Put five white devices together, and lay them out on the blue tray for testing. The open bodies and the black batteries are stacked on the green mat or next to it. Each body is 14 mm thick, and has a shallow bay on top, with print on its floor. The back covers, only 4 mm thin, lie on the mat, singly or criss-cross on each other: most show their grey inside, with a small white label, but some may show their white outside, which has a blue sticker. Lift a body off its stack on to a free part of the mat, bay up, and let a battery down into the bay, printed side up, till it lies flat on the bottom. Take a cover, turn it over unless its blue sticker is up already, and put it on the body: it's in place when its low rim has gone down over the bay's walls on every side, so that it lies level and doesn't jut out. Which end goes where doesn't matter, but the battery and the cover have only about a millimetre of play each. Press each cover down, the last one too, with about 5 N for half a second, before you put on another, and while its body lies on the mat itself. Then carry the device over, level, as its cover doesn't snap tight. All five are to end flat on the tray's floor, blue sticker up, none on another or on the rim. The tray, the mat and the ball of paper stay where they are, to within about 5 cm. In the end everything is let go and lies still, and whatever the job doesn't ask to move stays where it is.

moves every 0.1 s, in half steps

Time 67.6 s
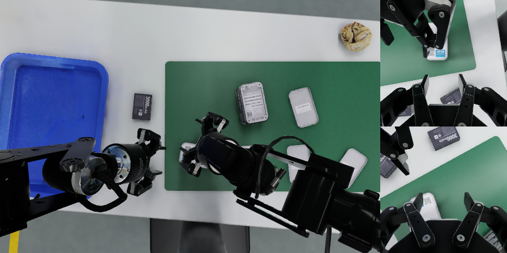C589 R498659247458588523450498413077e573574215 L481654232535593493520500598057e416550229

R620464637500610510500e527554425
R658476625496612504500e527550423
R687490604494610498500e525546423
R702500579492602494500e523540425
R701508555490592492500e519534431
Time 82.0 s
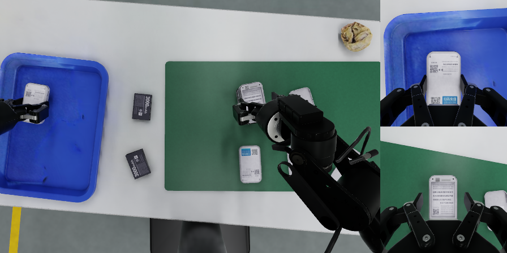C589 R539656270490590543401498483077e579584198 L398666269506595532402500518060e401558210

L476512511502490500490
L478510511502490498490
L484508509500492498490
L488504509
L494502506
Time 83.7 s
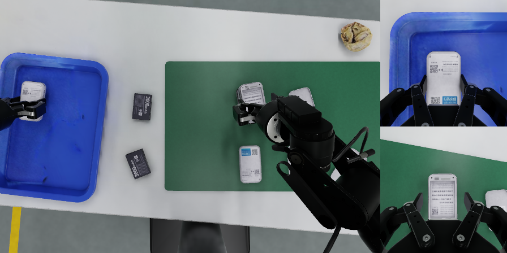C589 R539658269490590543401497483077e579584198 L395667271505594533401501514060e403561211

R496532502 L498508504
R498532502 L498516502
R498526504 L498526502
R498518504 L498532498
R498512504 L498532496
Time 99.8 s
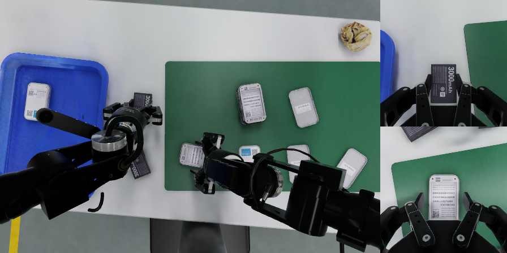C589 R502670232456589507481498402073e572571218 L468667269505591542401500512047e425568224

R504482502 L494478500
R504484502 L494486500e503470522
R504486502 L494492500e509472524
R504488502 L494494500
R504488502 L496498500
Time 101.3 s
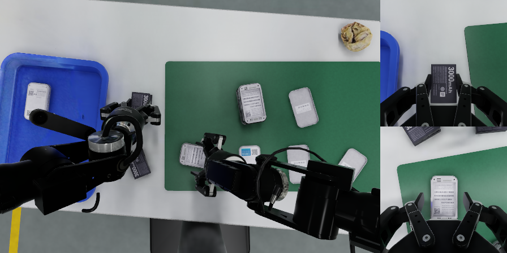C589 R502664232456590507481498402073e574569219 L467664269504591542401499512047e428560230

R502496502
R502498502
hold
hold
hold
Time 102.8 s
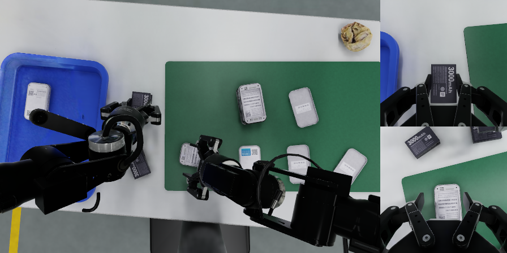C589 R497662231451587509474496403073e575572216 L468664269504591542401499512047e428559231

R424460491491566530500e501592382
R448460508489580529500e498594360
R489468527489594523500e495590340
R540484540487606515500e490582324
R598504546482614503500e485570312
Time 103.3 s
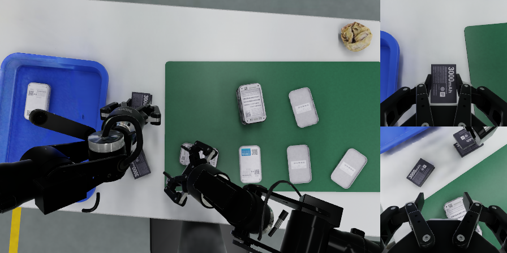C589 R489657232446579527440485422073e575585197 L467664269504591542401499512047e428559230

R654528537480618491500e481554307
R705548517475618481500e477538307
R742564489473614471500e475522313
R703558479477588473500e479510357
R710560456475580469500e478500369
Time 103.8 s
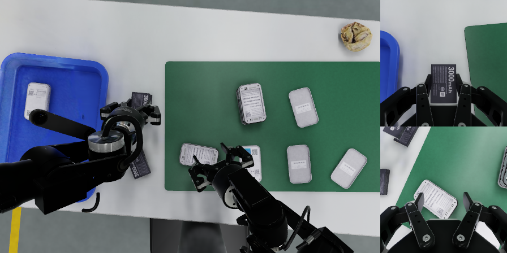C589 R512661236470586542408485464073e573591172 L467664269504591542401499512047e428559230

R703556439474570467500e479494385
R691550429477562469500e481490397
R657542433479550473500e484490417
R614530445485536481500e487492441
R574520459489522486500
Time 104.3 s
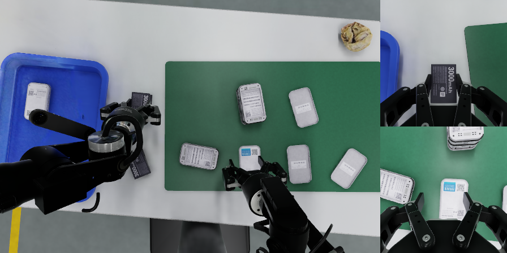C589 R534667230492592539400495492073e571591160 L467664269504591542401499512047e428559230

R545512470492514492500
R527508479494508494500
R515506483496506496500
R509504488
R504504490
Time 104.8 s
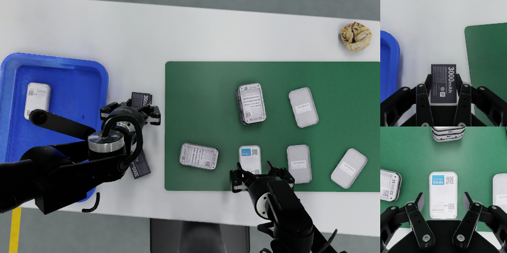C589 R539668227497593537400498497073e570590157 L467664269504591542401499512047e428559230

R500502494
R498500498
R496500500
R496498502
R496498502
R496498502
R496500502
R496500502
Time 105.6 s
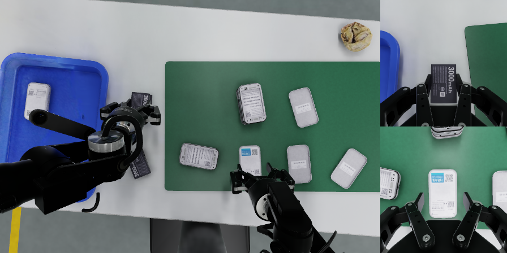C589 R539669226498593536400498498073e570590157 L467664269504591542401499512047e428559230

hold
hold
hold
hold
hold
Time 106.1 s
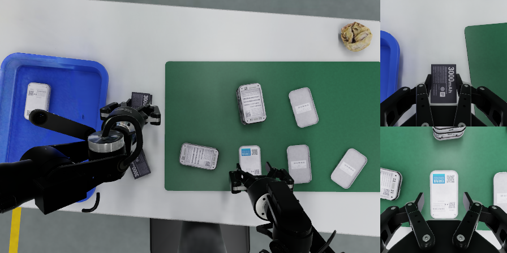C589 R539668227497593537400498497073e570590157 L467664269504591542401499512047e428559231

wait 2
L514498489498516500500
L529496477498530500500
L540494464498546502500
L548494456498556502500
L552492450498562502500
L556492447498566502500e519470519
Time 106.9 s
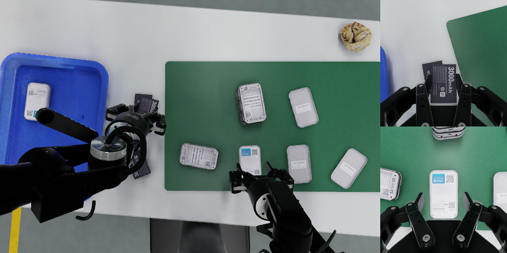C589 R539669227497593537400498497073e570590157 L473663264513591540405499532047e429557232

L557492443498570504500e523470521
L559494443496572504500
L561494439496572504500
L561496439496572504500
L561496439496572504500
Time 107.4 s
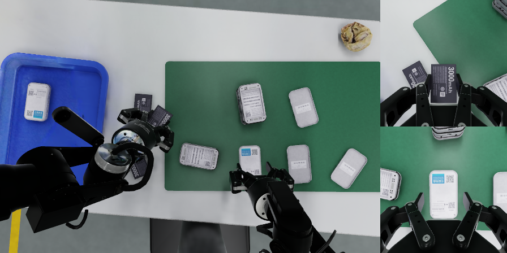C589 R539669227497593537400498497073e570590157 L481662257524591533421498561047e432553234

L561496439498572504500
L559496439498574504500
L559496439498574504500e524490509
L559496437498574504500e524492507
L559498437496574504500
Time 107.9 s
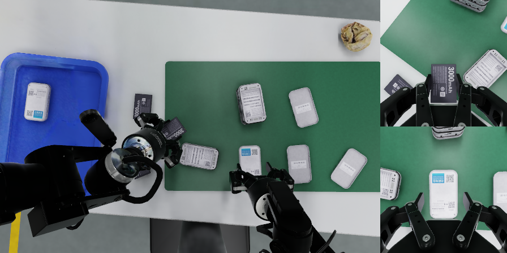C589 R539669226497593537400498497073e570590157 L489661249532592522447498585047e437551236

L559498439498572504500
L557500439498572504500
L555500441498572504500e534500504
L555502441498572504500e534504502
L553502444498570504500
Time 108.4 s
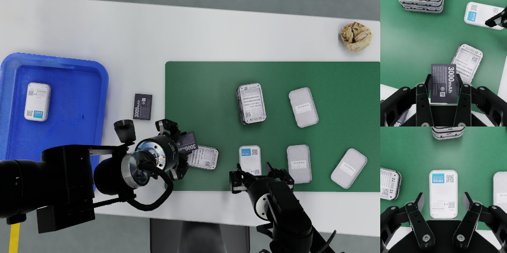C589 R539669226497593537400498497073e570590157 L497661241536593509479498598047e441550237

L554502450498564504500
L546504456498556504500
L538506464500548504500e522516495
L531510469500540504500e512522493
L525512475500532502500
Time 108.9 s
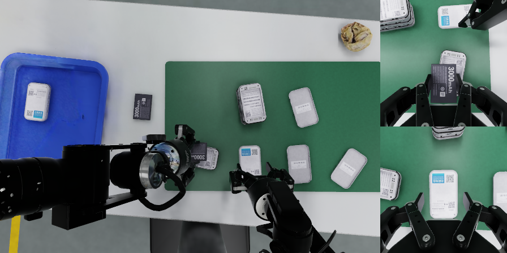C589 R539669226497593537400498497073e570590157 L503661235536593500505498600047e446551237

L523512475498528502500
L519512479498524502500
L519512479498522502500e502526490
L517512481498520500500e498528490
L513510485498514500500
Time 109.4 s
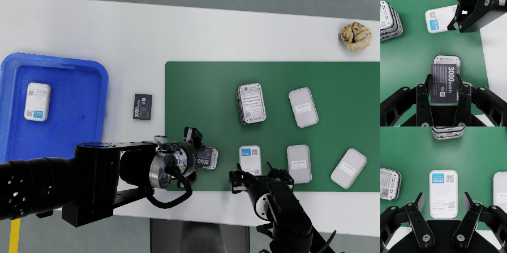C589 R539669226497593537400498497073e570590157 L506663233535593495517499599047e447554236

L508506490500510500500
L506504492
L504504494
L502502496
hold
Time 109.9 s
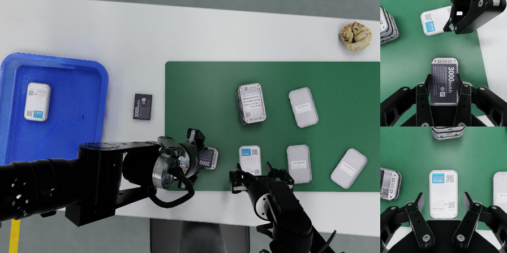C589 R539669226497593537400498497073e570590157 L507664232535593494520499598047e446556235

hold
hold
hold
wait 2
L498510500
L496516500
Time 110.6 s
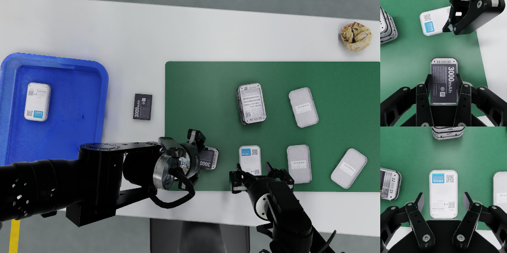C589 R539669226497593537400498497073e570590157 L507664232535593493520499598047e446556235

L496522500
L496522498e489528486
L498518498e485528487
L500514498
L498510502
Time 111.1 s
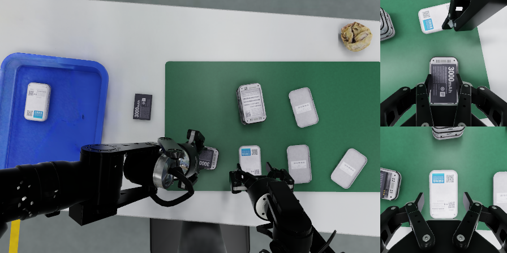C589 R539669226497593537400498497073e570590157 L507666231535593494520499598047e445559234

L498508502
L498506502
L498506502e483518489
L498504500e483518489
L498504500
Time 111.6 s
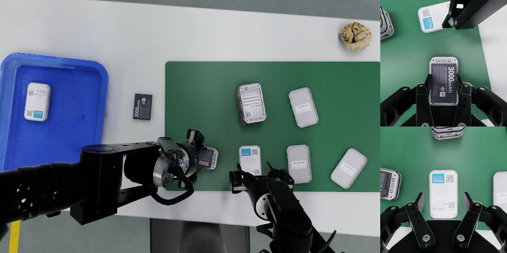C589 R539669226497593537400498497073e570590157 L506667231535593494520499598047e444561233

L498504500
hold
L500504500
hold
Le492512492
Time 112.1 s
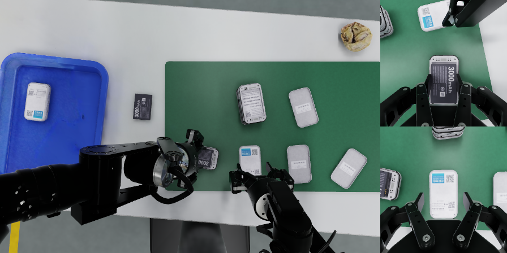C589 R539669226497593537400498497073e570590157 L506668232535593494520499598047e443563231

L502502500e492512492
L502502500
hold
L500502500
L500504500
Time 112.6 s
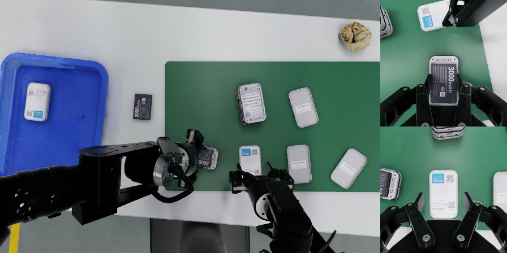C589 R539669226497593537400498497073e570590157 L506668232535593494520499598047e442565230

hold
L502504500
L504502500
L506502498e498510494
L508502498e498510492
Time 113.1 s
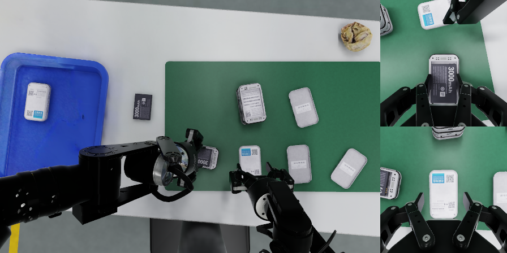C589 R539669226497593537400498497073e570590157 L506669232535594494520499598047e441565230

L508502498
L504502498
hold
hold
hold
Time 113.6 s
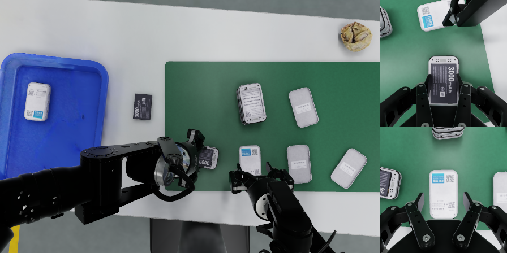C589 R539669226497593537400498497073e570590157 L507669232535593494520499598047e441567229

hold
hold
L500500500498500500514
L500500500498500500510
L500500500498500500506
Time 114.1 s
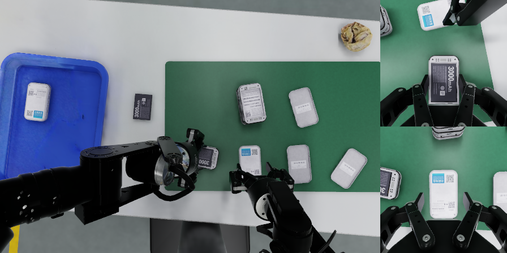C589 R539669226497593537400498497073e570590157 L506669232535593493520499598057e441567229

hold
hold
hold
L502496502
L502492500
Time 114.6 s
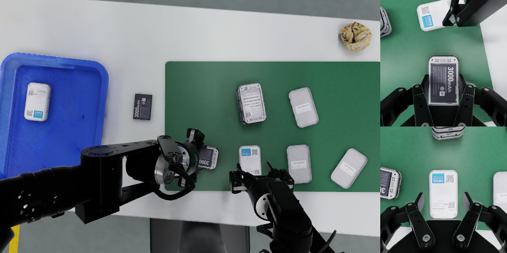C589 R539669226497593537400498497073e570590157 L507669232535593493520500598056e441567229

L500484500
L500474498
L474464501
L448456504
L426452503
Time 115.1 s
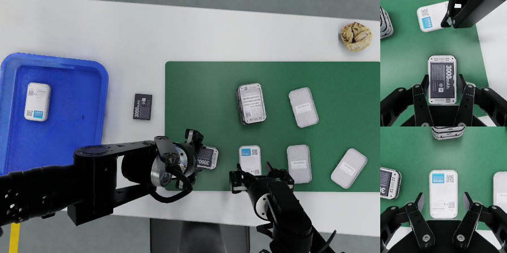C589 R539669226497593537400498497073e570590157 L505666231535593492521500598056e438564230

L410448504
L404448504
L406452502
L414456502
L436466501
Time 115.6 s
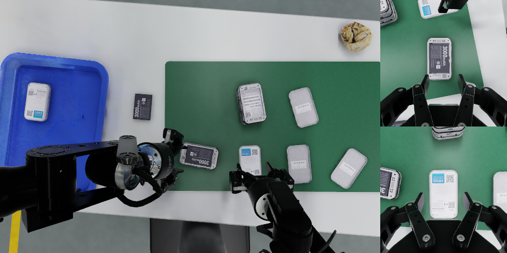C589 R539669226497593537400498497073e570590157 L494660232535593492520500598056e428557231

L444472501
L452476500
L458480500
L462482500
L466484500
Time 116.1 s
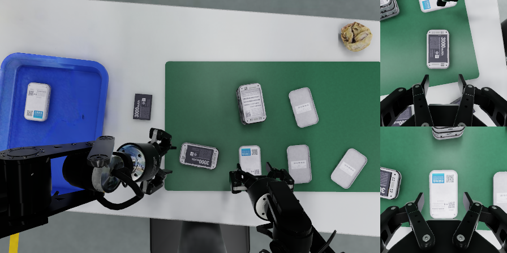C589 R539669226497593537400498497073e570590157 L486656232535593493520500598056e421553231

L470486499
L472486499
L474488501
L478490501
L482494501
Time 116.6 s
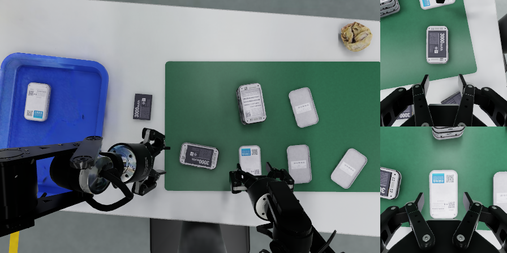C589 R539669226497593537400498497073e570590157 L483654232535593493520500598056e419551230

L488496501
L492498500
L494498500
L494498500
L496500500
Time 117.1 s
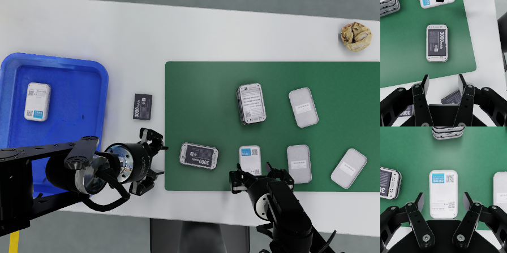C589 R539669226497593537400498497073e570590157 L482653232535593493520500598056e418550230

hold
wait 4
R500510500
R500518500
R500526500e523502523
R500530500e529502529
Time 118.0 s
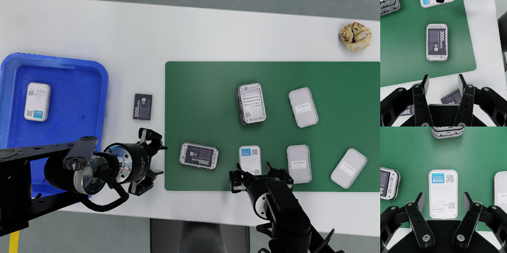C589 R539670227497593537400498497073e570590158 L482653232535593493520500598056e417550230

R500526500
R502522500
R502518500
R502514500e521500519
R502510500e519500517
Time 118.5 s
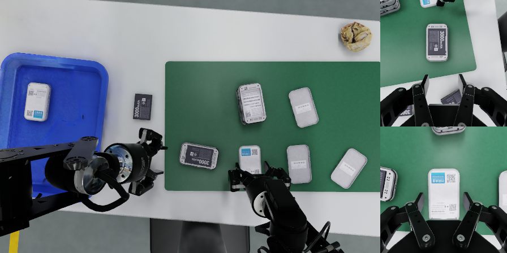C589 R539673227497593537400498497073e573590161 L482654232535593493520500598056e418550230

R502506500
R502504500
hold
hold
hold
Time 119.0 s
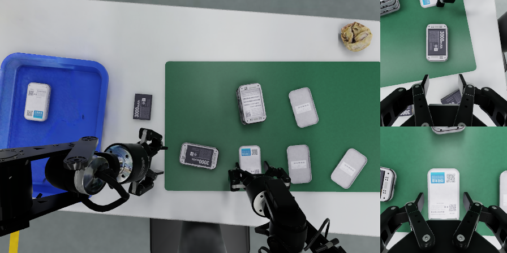C589 R539674227497593537400498497074e575590162 L482654232535593493520500598056e418550230

hold
R500500500500500500480
R500500500500500500480
R500500500500500500486
R500500500500500500495
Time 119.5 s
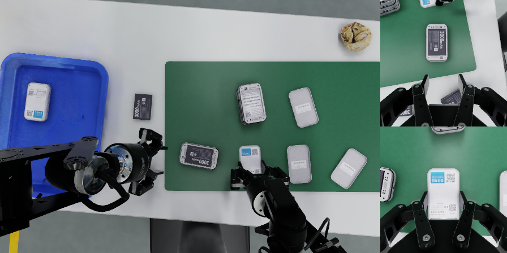C589 R539674227497593537400498497059e575590163 L482654232535593493520500598056e418550230

R500500500500500500495
R500500500500500500495
R500496500500500500505
R498494498
R498482498
R496470498
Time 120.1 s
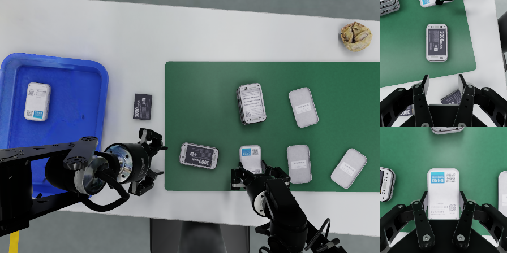C589 R539673227498593537400498497059e575590162 L482654232535593493520500598056e418550230

R498460500
R498454498
R498456500
R500464500
R500474500
